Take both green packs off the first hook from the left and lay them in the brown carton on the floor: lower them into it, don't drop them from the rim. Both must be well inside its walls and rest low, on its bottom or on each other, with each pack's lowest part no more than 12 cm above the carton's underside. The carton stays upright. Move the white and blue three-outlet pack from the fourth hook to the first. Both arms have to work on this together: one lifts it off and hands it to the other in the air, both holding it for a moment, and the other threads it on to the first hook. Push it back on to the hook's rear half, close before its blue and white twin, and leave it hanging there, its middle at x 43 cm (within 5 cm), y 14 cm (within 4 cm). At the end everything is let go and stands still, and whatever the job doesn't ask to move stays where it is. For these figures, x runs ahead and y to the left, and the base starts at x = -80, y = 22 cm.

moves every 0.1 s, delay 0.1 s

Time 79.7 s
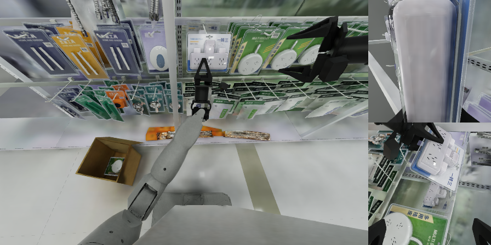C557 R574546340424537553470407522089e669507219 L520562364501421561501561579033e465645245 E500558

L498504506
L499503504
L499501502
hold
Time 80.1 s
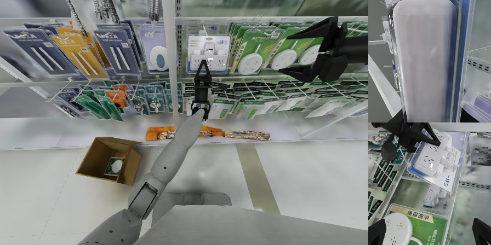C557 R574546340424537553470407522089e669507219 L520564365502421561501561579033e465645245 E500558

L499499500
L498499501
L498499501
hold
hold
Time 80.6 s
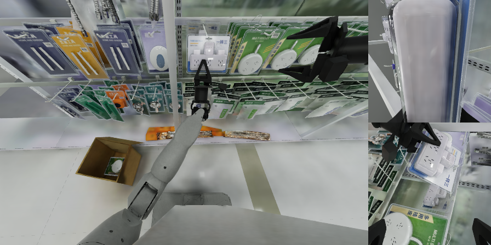C557 R574546340424537553470407522089e669507219 L520564365502421561501561579033e465645245 E500558

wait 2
L500502503502500500490
L499504505
L499504508502500500490
L499505508502500500490
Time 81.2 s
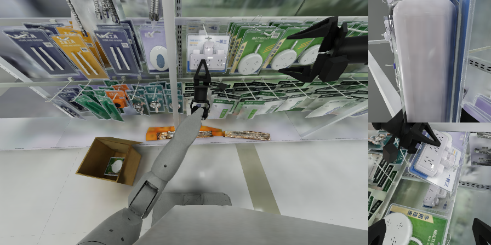C557 R574546340424537553470407522089e669507219 L519565367502419559501559581033e465644247 E500558

L500504511504500500490
L501504515505500500490e500494517
L501504518504500500490e500493520
L501504518504500500490
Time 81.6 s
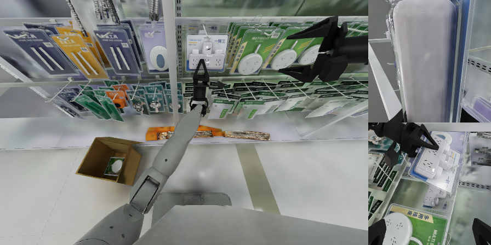C557 R574546340424537553470407522089e669507219 L518566371501416554502554584033e467643251 E500558

L501503521503500500490
L503505528
L502502531
L501500531e504487526
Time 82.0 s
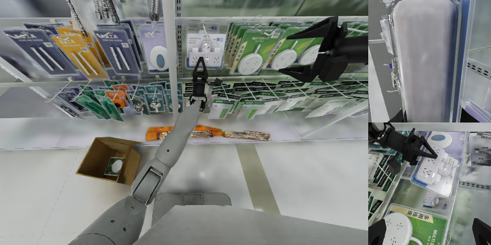C557 R574546340424537553470407522089e669507219 L519569380502414552501552586033e469639259 E500558

L502500530e503486526
L501500530
L502502529
L505502528
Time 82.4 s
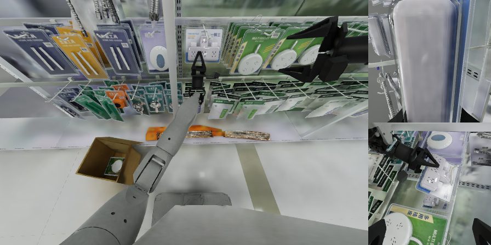C557 R574546340424537553470407522089e669507219 L518569393501414552501552586033e471633268 E500558

L503501530
L502500530
L502500529e506480525
L502500527e505479524
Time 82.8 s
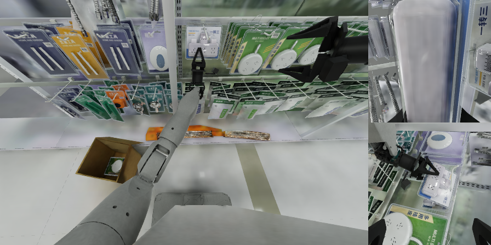C557 R574546340424537553470407522089e669507219 L518570404501414552501552586033e475627276 E500558

L501499518
L502500506
L503499499
L503501499
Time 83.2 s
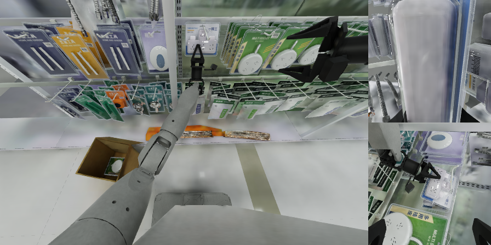C557 R574546340424537553470407522089e669507219 L518570410500415552501552585033e476622282 E500558

L503501499
L503501499
L502501499
hold
L503502498499500500540
L505502496499500500540
L505502494499500500540
L506503494498500500533
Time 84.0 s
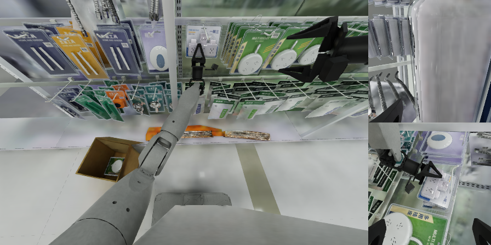C557 R574546340424537553470407522089e669507219 L519569409500415552502552585064e476623281 E500558

L506504495498500500519
L506507495498500501509
L506507496
L505506495498499501500
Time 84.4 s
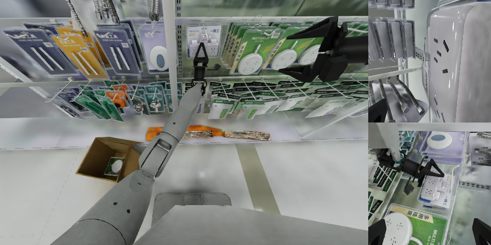C557 R574546340424537553470407522089e669507219 L521568407501415553502553585089e476624280 E500558

L502509502494499500500e492504498
L501513508491500500500e490503500
L498513511491500501500
L494513513491499501500
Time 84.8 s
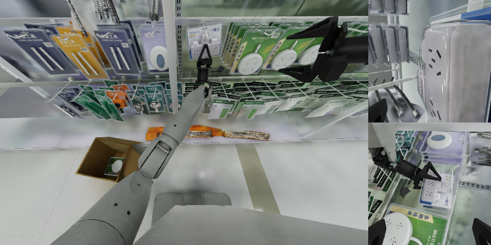C557 R574546340424537553470407522089e669507219 L526571407502420560503560580089e475625279 E500558

L495512514492498501500
L497512515492499500500
L497511517492499500500
L498511518492500501500e494494508
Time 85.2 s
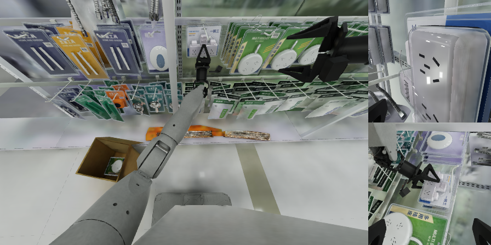C557 R574546340424537553470407522089e669507219 L524574412501427568502568573089e474625279 E500558

L498512511495500501500e493497506
L498513504
L495516502498499500500
L496520503497499500500
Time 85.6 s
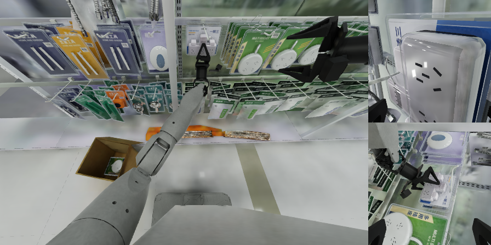C557 R574546340424537553470407522089e669507219 L524576416502430571502571570089e473624281 E500558

L497521485495499501500
L496520468493499501500
L495521455494499500500e469529466
L494525457494499500500e471526466
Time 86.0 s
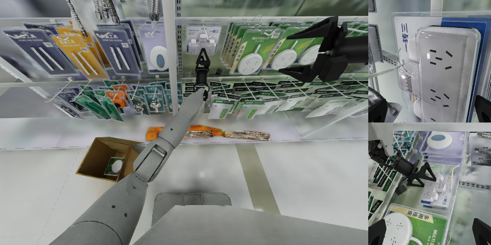C557 R574546340424537553470407522089e669507219 L524580408501434575502575566089e469629274 E500558

L493524459493499501500
L493521459493499501500
L493515457494499501500
L495515457494499501500e488521459
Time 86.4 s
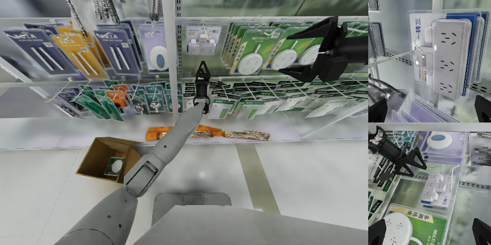C557 R574546340424537553470407522089e669507219 L523586391500441580502580559089e459638261 E500558

L496509456494499500500e494520456
L497511454492499499500
L498507457494500500500
L498506462495500501500e499513461
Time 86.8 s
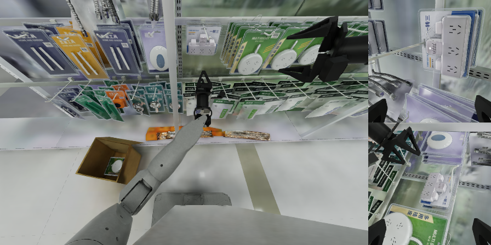C557 R574546340424537553470407522089e669507219 L524588373500447585501585553089e456644247 E500558

L495505481497499501500e506510472
L495507494497499499500
L503509498
L501504501
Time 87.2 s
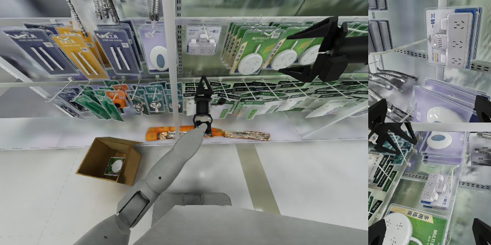C557 R574546340424537553470407522089e669507219 L522588366500449586500586551089e455647239 E500558

L500505501
L500505502
L500504502
L500503501
L500502500
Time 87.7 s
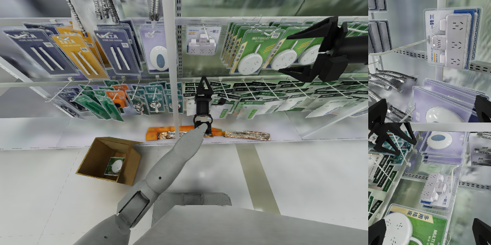C557 R574546340424537553470407522089e669507219 L522588366500450586500586550089e455647239 E500558

L500502500
L499502500
hold
hold
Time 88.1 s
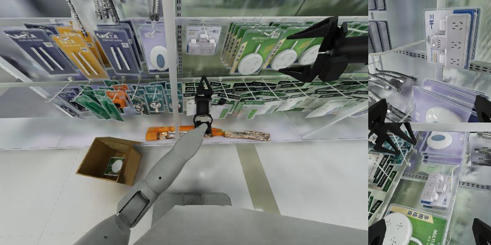C557 R574546340424537553470407522089e669507219 L522588366500450586500586550089e455647239 E500558

hold
hold
hold
hold
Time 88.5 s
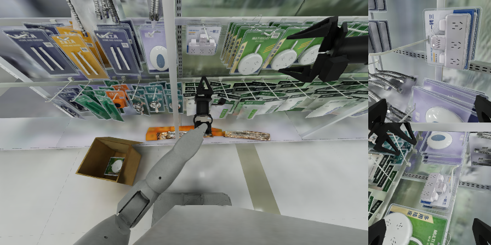C557 R574546340424537553470407522089e669507219 L522588366500450587500587550089e455647239 E500558

hold
hold
hold
hold
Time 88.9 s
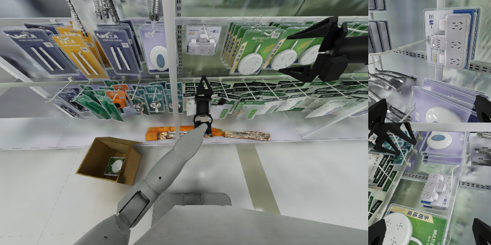C557 R574546340424537553470407522089e669507219 L522589366500450587500587550089e455647239 E500558

done
